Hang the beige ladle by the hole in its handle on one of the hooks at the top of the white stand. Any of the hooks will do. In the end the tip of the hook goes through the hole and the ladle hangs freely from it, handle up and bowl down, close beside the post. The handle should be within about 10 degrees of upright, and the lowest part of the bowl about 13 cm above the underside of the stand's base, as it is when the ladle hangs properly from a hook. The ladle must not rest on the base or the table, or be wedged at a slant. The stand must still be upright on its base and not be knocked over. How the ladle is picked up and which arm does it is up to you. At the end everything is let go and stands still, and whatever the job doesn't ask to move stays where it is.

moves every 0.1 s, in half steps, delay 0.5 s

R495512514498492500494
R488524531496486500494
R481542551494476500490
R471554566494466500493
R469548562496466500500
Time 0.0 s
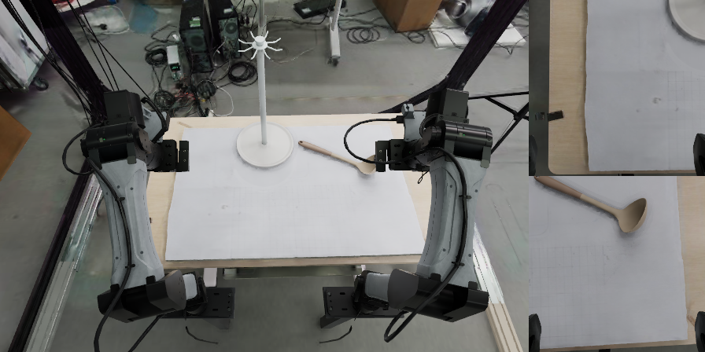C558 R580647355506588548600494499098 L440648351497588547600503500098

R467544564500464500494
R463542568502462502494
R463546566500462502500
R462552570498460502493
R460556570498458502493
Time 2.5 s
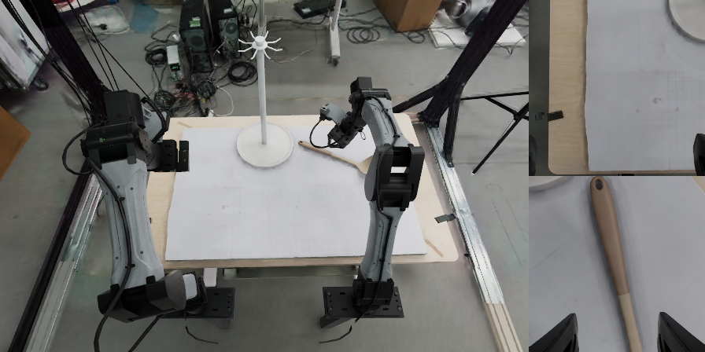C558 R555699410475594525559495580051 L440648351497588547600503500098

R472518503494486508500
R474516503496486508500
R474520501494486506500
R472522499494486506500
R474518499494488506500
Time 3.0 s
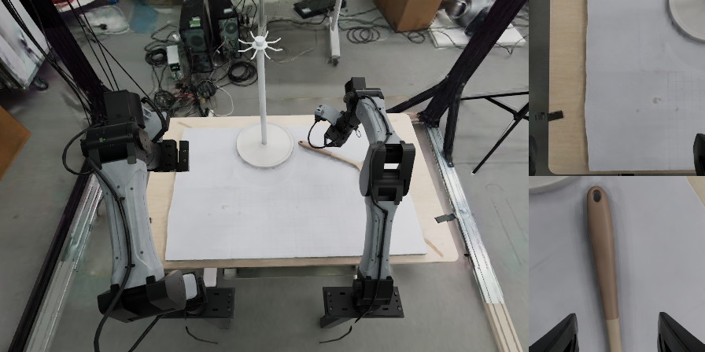C558 R552703414473593524551493586051 L440648351497588547600503500098

R476514491492490508500
R477510489494492508500
R479506489494494508500
R481508489494494508500
R481508487492494506500
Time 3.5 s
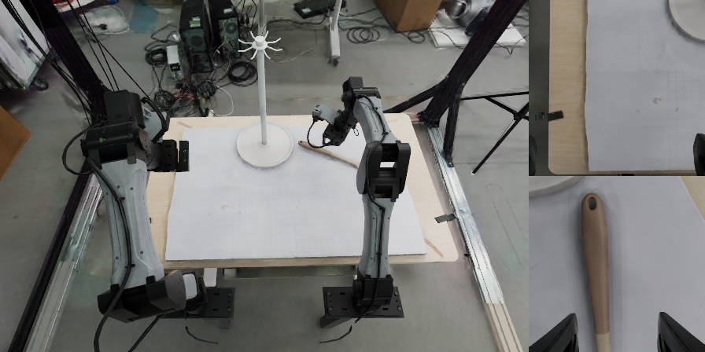C558 R551705417472593523547492588051 L440648351497588547600503500098

R483508489492494506500
R488508493494496504500
R492504496
hold
hold
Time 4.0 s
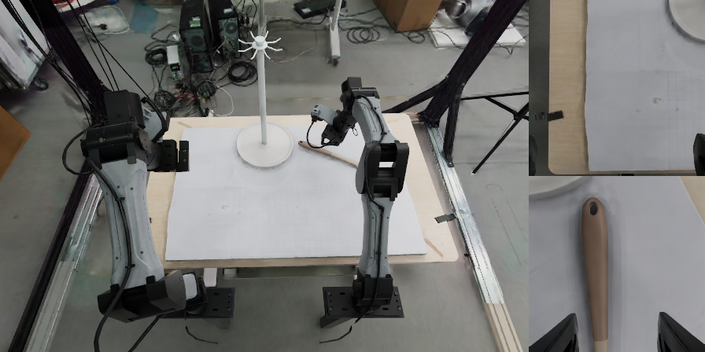C558 R550705417470593523546493589051 L440648351497588547600503500098

hold
hold
hold
hold
hold
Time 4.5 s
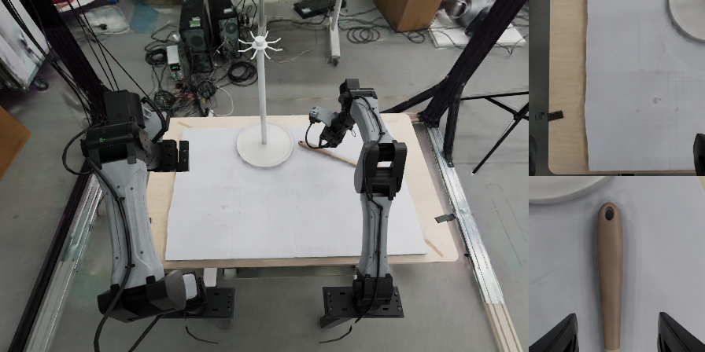C558 R548707416468593519544497590051 L440648351497588547600503500098

hold
R494512500
R488524501
R482538499
R478550497498498500500
R486538501
R490534505
R494536502
R496540500
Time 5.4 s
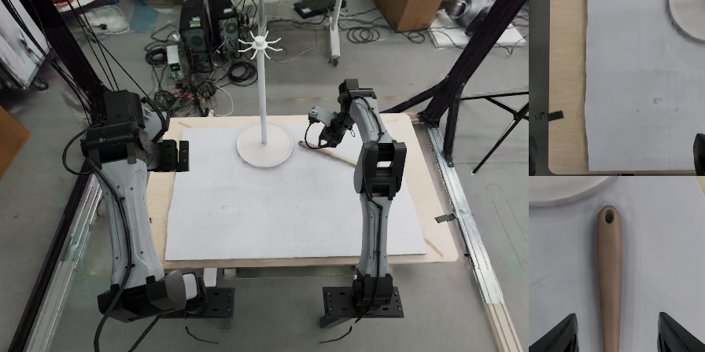C558 R547709416467593519543496590051 L440648351497588547600503500098

R494538498
R496534498
R496532498
R496530496
R496530496498504498491
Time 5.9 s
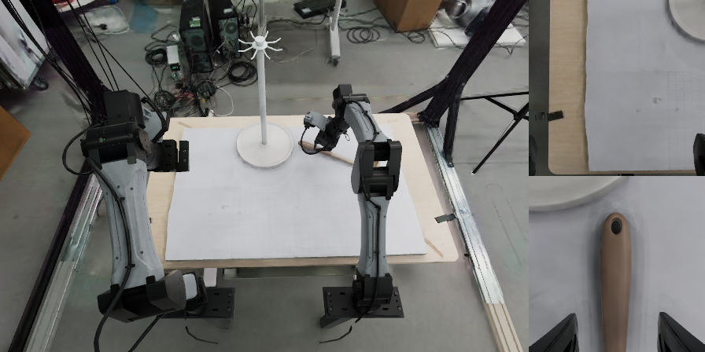C558 R544714416467592519541496591051 L440648351497588547600503500098

R498530496498504498491
R500526496498504498495
R502520498
R504518496496504498500
R504516494496504498500
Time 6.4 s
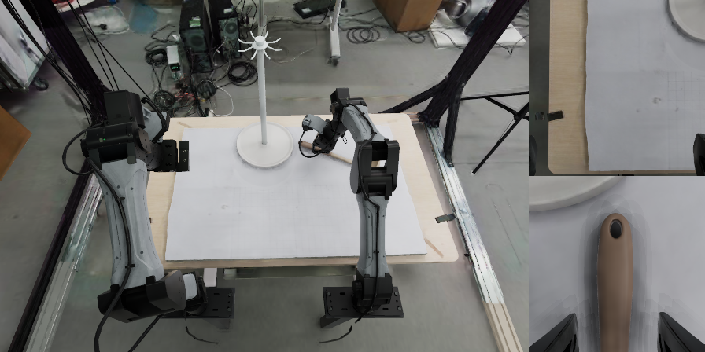C558 R543717417467592520541495591047 L440648351497588547600503500098

R504516494496504498500
R504514494496504498500
R504512494
R504510496
R504506498
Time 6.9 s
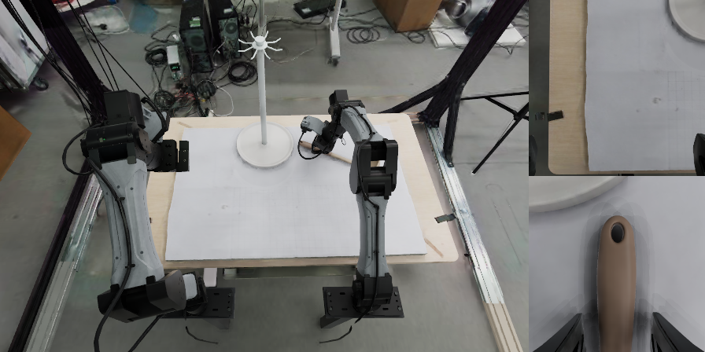C558 R542719417467592520541495591043 L440648351497588547600503500098

R504506498
R504506498
R504506498
R502506498500502498460
R502504498500500498460
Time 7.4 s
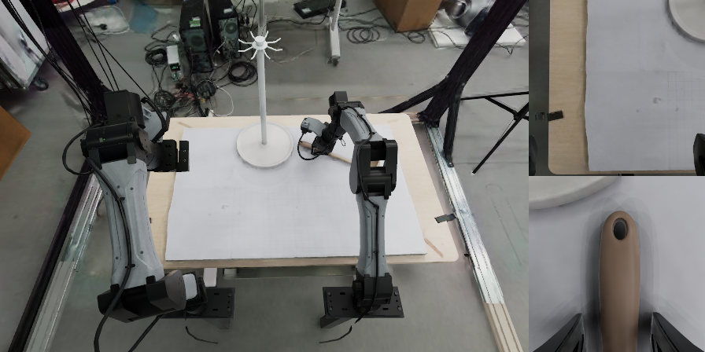C558 R543720416467592519542496591043 L440648351497588547600503500098

R502504496498500498480
R504504494496500498481
R504504494496500498481
R504504494498500498481
R504504496
R504504496
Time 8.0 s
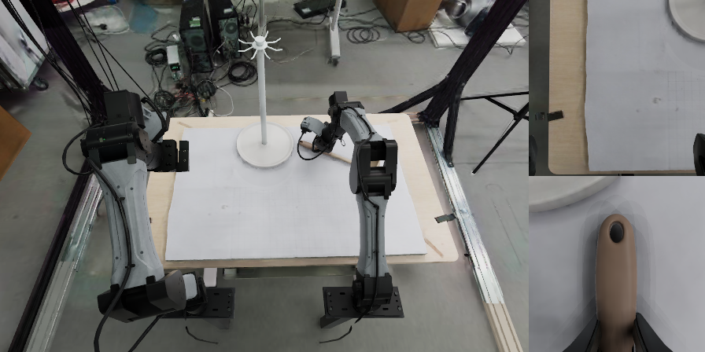C558 R542720417467592521543495590020 L440648351497588547600503500098

R502504496
R502504494
R502504494
R502504494
R502504494
R502504494
R502504494
R502504494
R502494494
R502486494
R502464496
R502444496
R494420492504504506490
R480400495517508513490
R467376490527514523490
R454338492540518532490
R455342516544512530490
R464366536541506524490
R461376528541508526490
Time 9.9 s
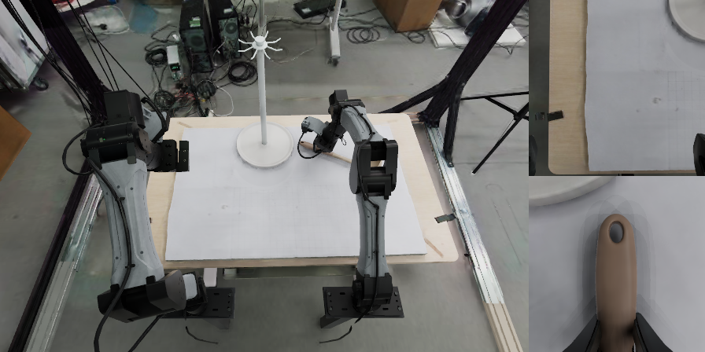C558 R543719414469594517545499589020 L440648351497588547600503500098

R456376504540512532490
R447346489544516538490
R452340510548512534490
R463358530543506526490
R463364526543508528490
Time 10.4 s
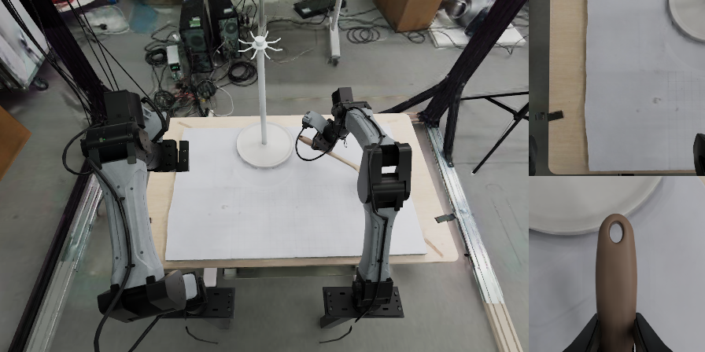C558 R540705411463588530553493585020 L440648351497588547600503500098

R460366504542512532490
R451340486548516538490
R456338500548510534490
R467356520545504526490
R469362518545508528490
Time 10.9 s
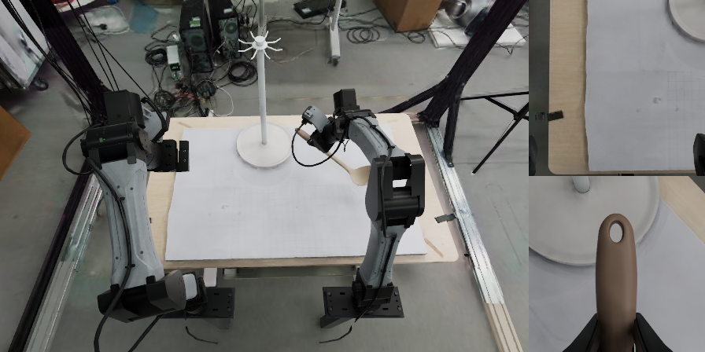C558 R536693407458579545562489578020 L440648351497588547600503500098

R464364498546512532490
R455340482552514537490
R464336498552510529490
R479352515547508524490
R483358513547512524490
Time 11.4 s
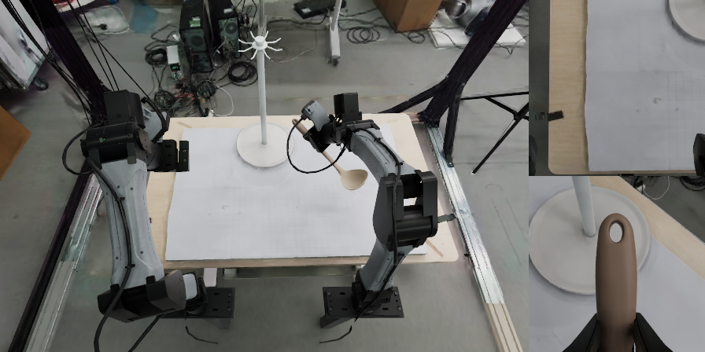C558 R531681404454567558570487570020 L440648351497588547600503500098

R474358499548514530490
R463334484556516535490
R472336491554512531490
R486354503547510524490
R488354505547512528490
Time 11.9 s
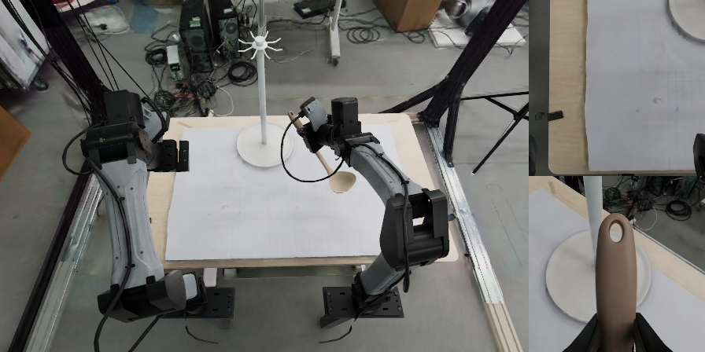C558 R527670400452553570577488563020 L440648351497588547600503500098

R480348495550516531490
R478356491547510528490
R474332491554514533490
R490346499547512528490
R484338495552516533490
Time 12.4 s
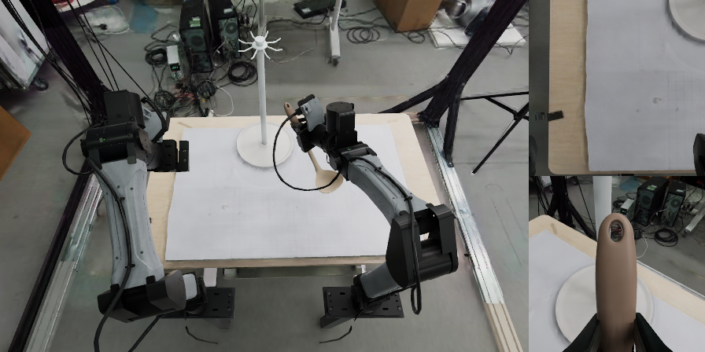C558 R522660397453538580583488555020 L440648351497588547600503500098

R478336499552516535490
R484348497548512532490
R482346501546514532490
R486354509542514530490
R481356515542514530490
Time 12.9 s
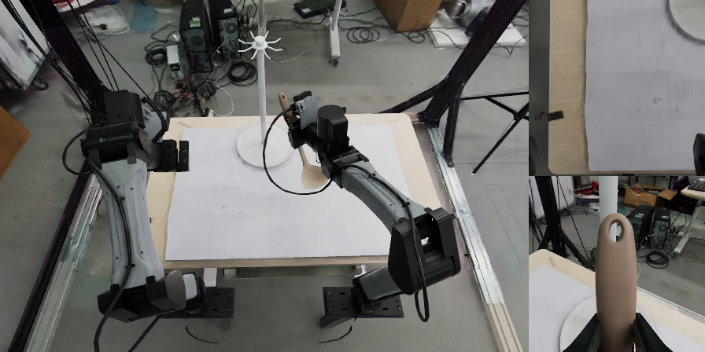C558 R516651396455523586587490548020 L440648351497588547600503500098

R489366511537510526490
R502378504533508522490
R510386495531504518490
R508388494531502516490
R506390492531500516490
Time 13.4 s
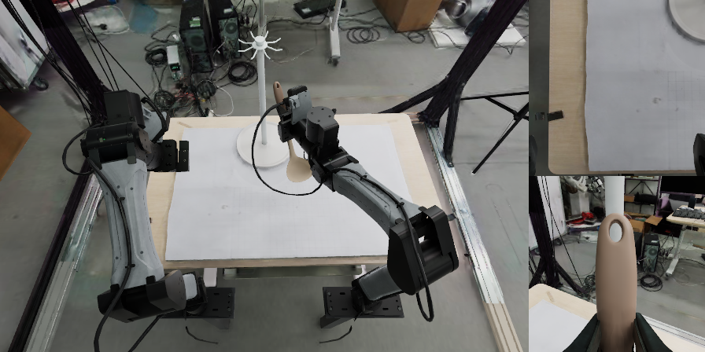C558 R510642397460509591591494541020 L440648351497588547600503500098

R506390492529500517490
R506400492527500515490
R505424490521500511490
R507450490514500507490
R506470492508500504490
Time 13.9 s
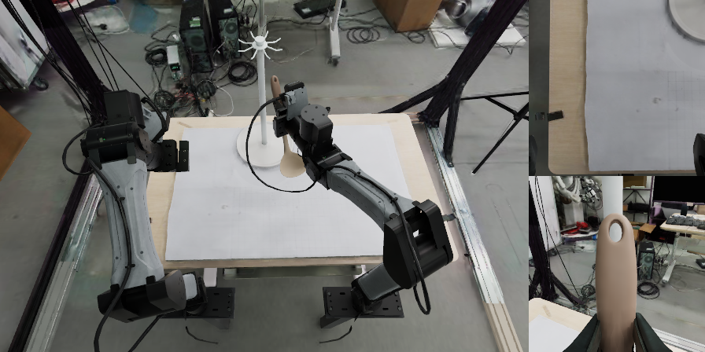C558 R510640398463505593593495537020 L440648351497588547600503500098

R504486494
hold
R500504500
R500506502
R500506502
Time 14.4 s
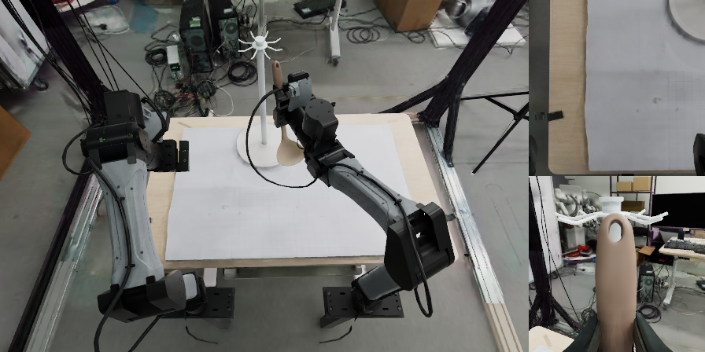C558 R510628397463492593593497537020 L440648351497588547600503500098

R500506502
R500506502
R500506500
R500506500
R500506500
R500506500
R500506500
R500504500
R500504500
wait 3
R492500506
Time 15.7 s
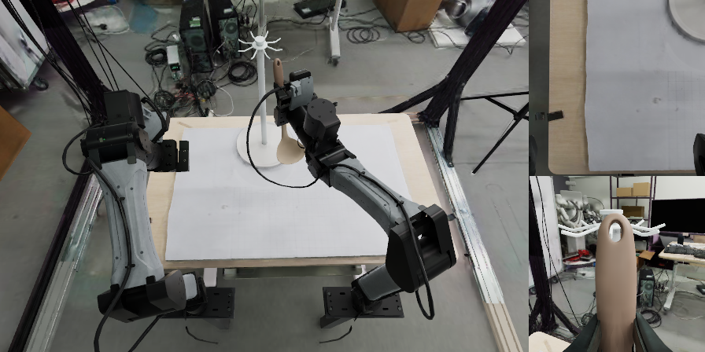C558 R510627397463491592593497537020 L440648351497588547600503500098

R487500513
R485498517
R485502517
R483516521
R481526523
R479526525
R481524523
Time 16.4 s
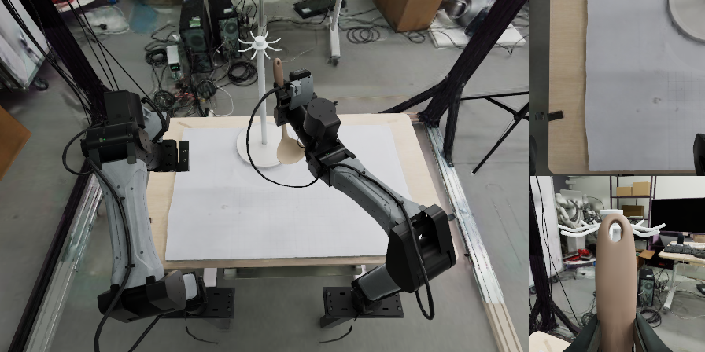C558 R510625397463490592593497537020 L440648351497588547600503500098

R483518521
R485516517
R487512515
R489514511
R489512511
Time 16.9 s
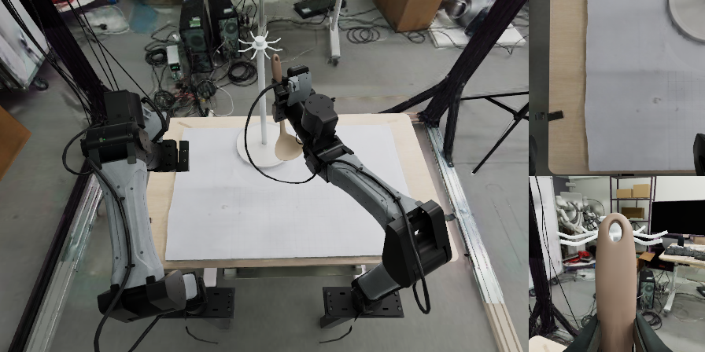C558 R509626400463491592593497537020 L440648351497588547600503500098

R489514511
R489514511
R490512509
R494506504
R498496502
R500490500
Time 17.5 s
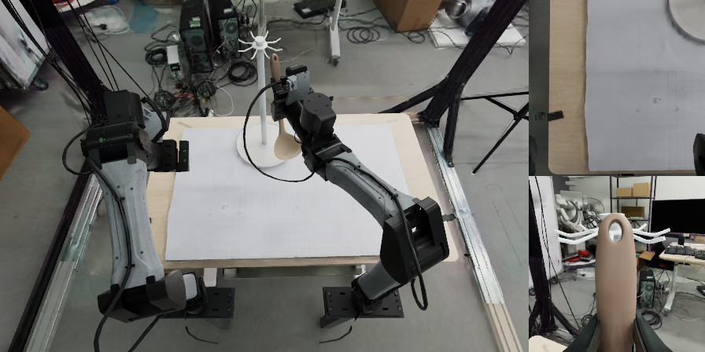C558 R508626401463491592593497537020 L440648351497588547600503500098

R502492500
hold
hold
hold
hold
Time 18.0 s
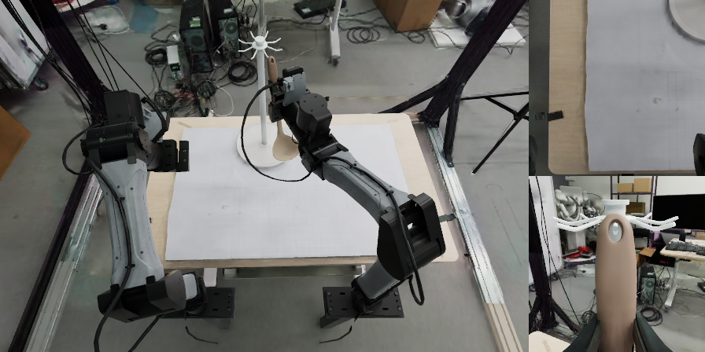C558 R507628402463492593593497537020 L440648351497588547600503500098

R496506506
R495508510498498500490
R491510514
R491510516
R495504512
R495502512498498500490
R495500512
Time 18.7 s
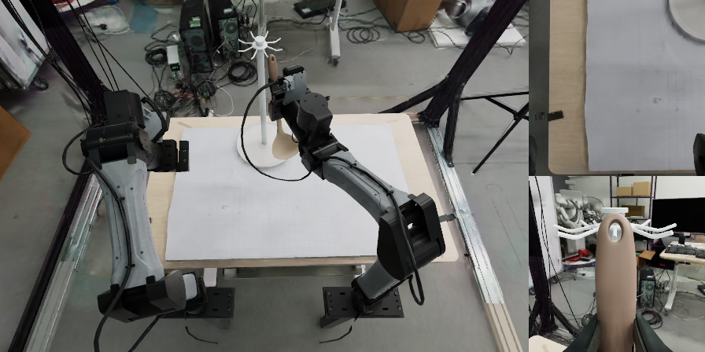C558 R507628402463492593593497537020 L440648351497588547600503500098

R495502512
R495512512
R497514510
R499510510
R500502506
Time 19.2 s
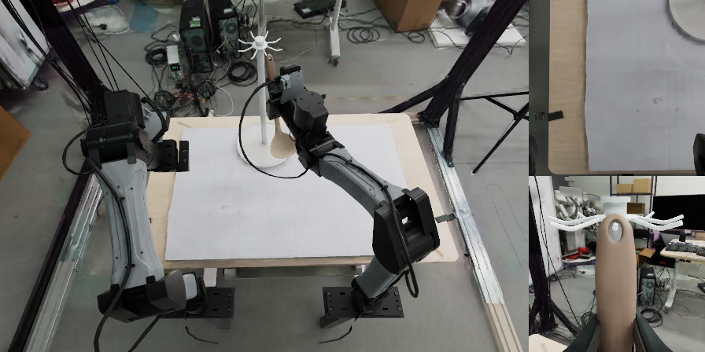C558 R506629405463492593593497537020 L440648351497588547600503500098

R500500504
hold
hold
hold
hold
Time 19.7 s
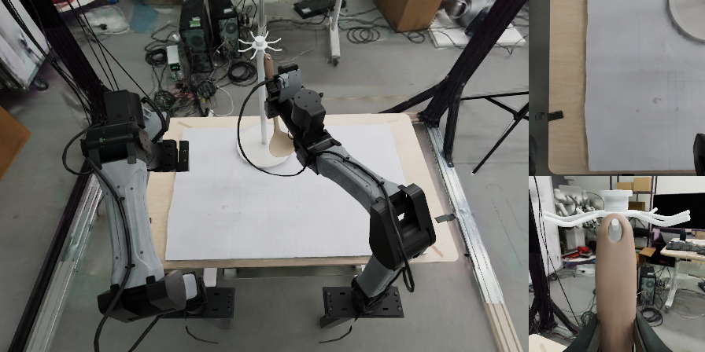C558 R505630406463493593593496537020 L440648351497588547600503500098

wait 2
R496506504508500504490
R495512510518500509490
R493514514527500513490
R495520512529500515490
R496512506527500513490
R500510504523500511490
R502506500516500507490
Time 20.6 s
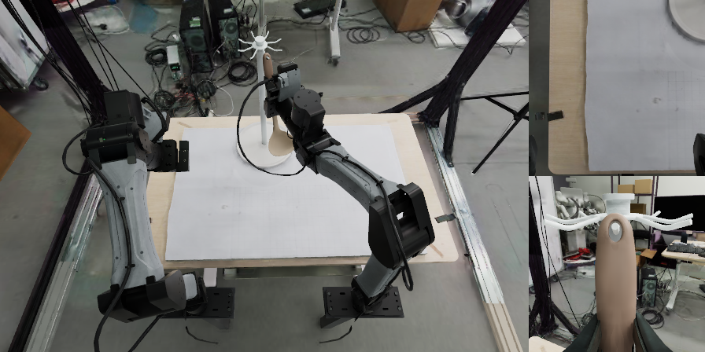C558 R504629407463489592593497537020 L440648351497588547600503500098

R504504498512502505490
R506504496506502504490
R506510498
R504514498500502498531
R504516498500502498531
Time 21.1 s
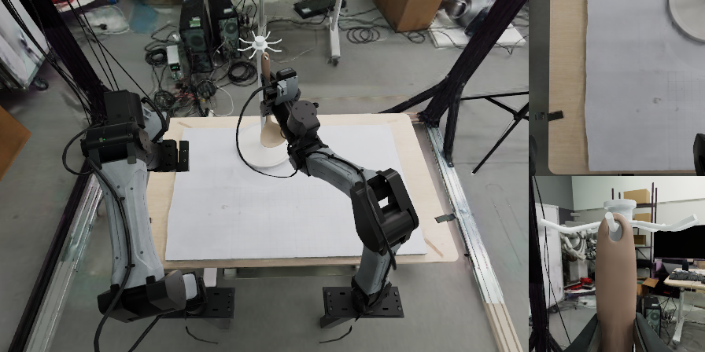C558 R502631410464471589593499538020 L440648351497588547600503500098

R504516498498502498526
R502524502494502496500
R508526492492502496500
R513516479494502496500
R520504463
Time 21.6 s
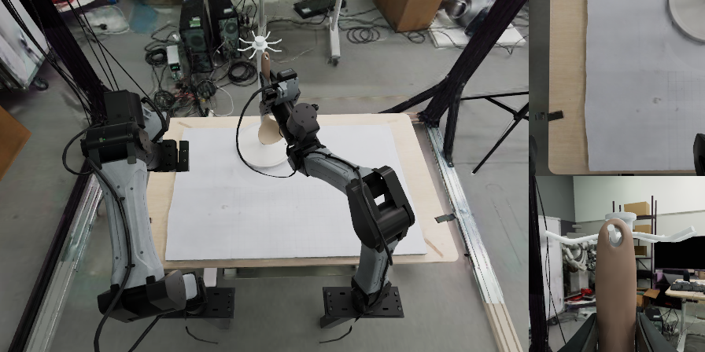C558 R503629409465465587593499538049 L440648351497588547600503500098

R526474451
R527454447506500502500
R524454453506500504500
R518468463
R515482471
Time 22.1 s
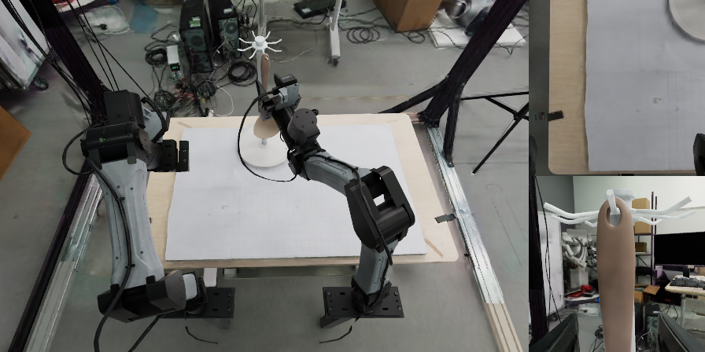C558 R503636408464471588593499538050 L440648351497588547600503500098

R513486475
R513482475
R513478473
R513476473
R511478479
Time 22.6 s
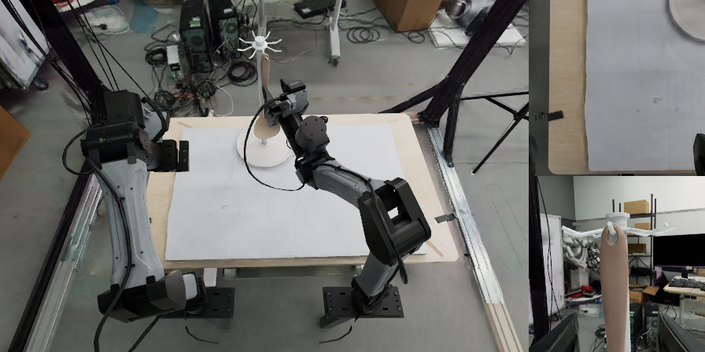C558 R507632400464469588593499538050 L440648351497588547600503500098

R507480484
R505486490
R505490490
R506488492
R506486492
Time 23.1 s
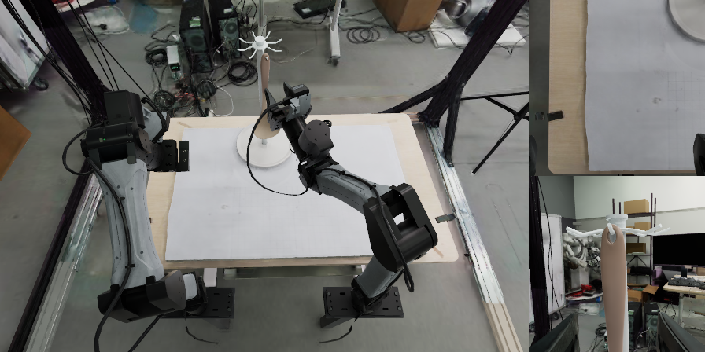C558 R509631397464468588593499538050 L440648351497588547600503500098

R504486492
R502492496
hold
R498508502
R498508502
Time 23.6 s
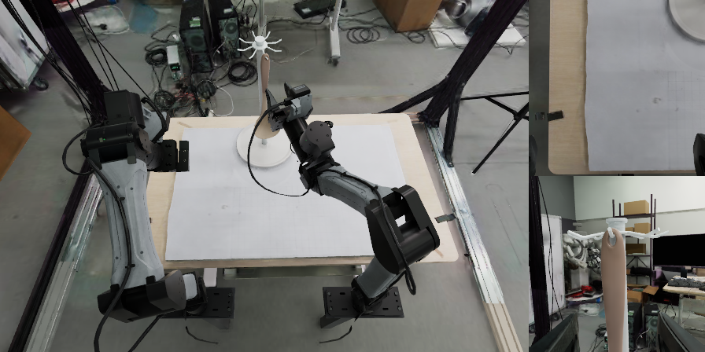C558 R509630397464468588593499538050 L440648351497588547600503500098

R498504502
hold
hold
hold
hold
